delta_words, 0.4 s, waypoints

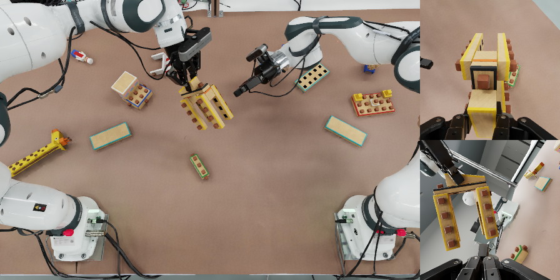R 92 861 507, -77 -2 -64, -32 88 35, 1. L -69 738 467, 24 89 -39, -60 -18 -78, 32. Camera 1038, -1 94 35, 100 1 0

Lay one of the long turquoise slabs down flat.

R right 84 up 9 away 37 tipaway 1 ccw 2 tipright 32 close 1 L left 108 up 34 away 62 tipnear 4 ccw 28 tipleft 16 close 32
